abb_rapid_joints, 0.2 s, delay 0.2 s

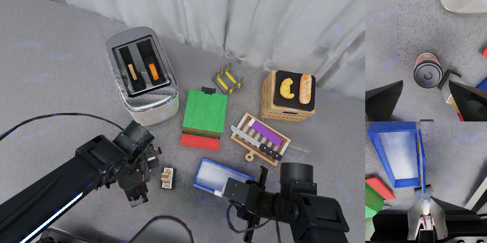R joints 7 91 56 -53 -30 -76, 250 -131 152, -7 51 -86, -99 8 13, 13. L joints -23 93 57 -50 -1 121, 263 147 124, 3 -1 -100, 59 -81 2, 73. Camera 245 5 797, 25 7 -97, 27 -96 0
T_ROB_R: MoveAbsJ [7.1,90.5,55.7,-53.1,-30.5,-75.6], vmax, fine, tool0;
T_ROB_R: g_MoveTo 12.6;
T_ROB_L: MoveAbsJ [-22.7,93.2,56.8,-49.7,-1.2,121.4], vmax, fine, tool0;
T_ROB_L: g_MoveTo 73.2;

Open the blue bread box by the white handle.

T_ROB_R: MoveAbsJ [10.8,77.9,41.3,-45.4,-29.3,-71.1], vmax, fine, tool0;
T_ROB_R: g_MoveTo 0.0;
T_ROB_L: g_MoveTo 73.7;
